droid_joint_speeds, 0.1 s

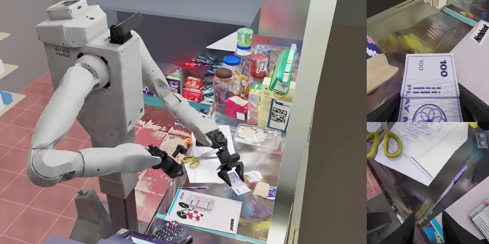R joints -54 -74 87 127 -60 -32 3, 422 -152 101, 32 55 -77, 86 -51 -1, 30. L joints 25 18 -43 -89 26 38 3, 664 -74 60, 64 -56 -53, -67 -75 -2, 65. Torso joints -36. Base. Head 0 59. Camera 933 -1383 1284, -31 77 -56, 93 37 0

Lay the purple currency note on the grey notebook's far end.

[0.00, 0.00, 0.00, 0.00, 0.00, 0.00, 0.00, 0.67, 0.34, 0.00, -0.31, 0.30, -0.06, -0.18, 0.59, 0.31, 0.000, 0.000, 0.000, 0.00, 0.00, 0.00]
